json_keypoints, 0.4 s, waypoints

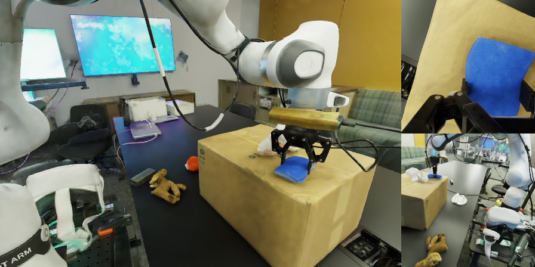R 652 -92 280, -1 0 -100, -50 87 0, 62. Camera 242 -427 560, 36 87 -35, 92 -39 -4
{"arm": {"points": [653.3, -92.2, 400.0, 672.5, -127.7, 279.9, 631.9, -56.8, 280.2]}}

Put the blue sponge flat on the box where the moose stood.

{"arm": {"points": [653.3, -92.1, 399.8, 679.3, -139.6, 279.5, 625.0, -44.9, 280.0]}}
